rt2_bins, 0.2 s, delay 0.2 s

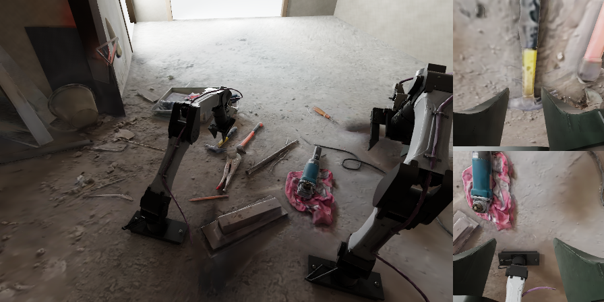R 273 -359 318, 46 0 -89, -2 -100 -1, 87. L 518 238 47, 27 -6 -96, -27 -96 -1, 49. Camera -381 -52 790, 72 21 -66, 27 -96 0

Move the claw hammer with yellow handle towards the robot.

0 128 128 128 128 128 128 0 128 128 127 129 128 128 116
